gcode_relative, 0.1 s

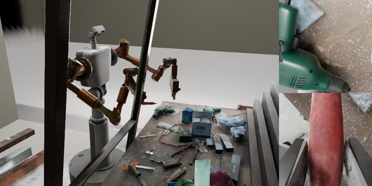R 386 -93 189, 30 36 -89, 75 -67 -2, 19. L 559 131 177, 1 1 -100, 38 -92 0, 52. Camera 934 -1678 875, -32 88 -34, 94 34 0

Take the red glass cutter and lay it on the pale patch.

T1 G91 G1 X12.4 Y11.6 Z-9.3 A1.2 B-1.5 C-3.0 S4.3
T2 G91 G1 X-5.7 Y-19.5 Z0.6 A0.0 B-0.5 C0.7 S51.3
